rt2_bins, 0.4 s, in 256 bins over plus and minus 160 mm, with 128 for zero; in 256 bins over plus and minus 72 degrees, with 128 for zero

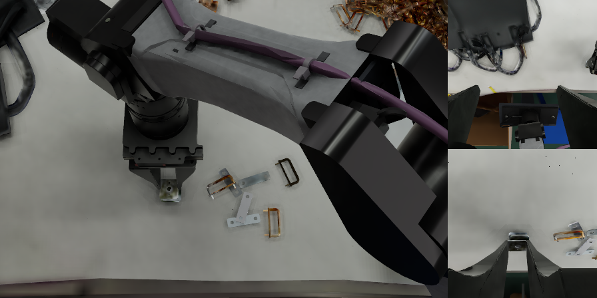R 220 72 23, 0 0 -100, -1 -100 0, 20. L 270 305 306, 44 0 -90, 2 -100 1, 87. Camera 0 -2 703, 35 2 -94, 0 -100 -2

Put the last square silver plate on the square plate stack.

0 128 127 127 128 128 128 255 128 128 128 128 128 128 0
